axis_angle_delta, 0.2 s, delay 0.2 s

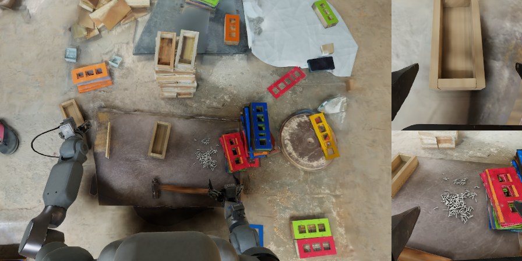R 302 -214 198, 81 13 -57, 17 -99 1, 101. L 579 459 48, 61 28 -75, 42 -91 0, 100. Camera 126 -3 1387, 30 -8 -95, -2 -100 8

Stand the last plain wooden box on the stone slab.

left position: 0.0 0.9 -0.3; rotation: 0.58 0.51 0.63 0.6; gripper: 10.1
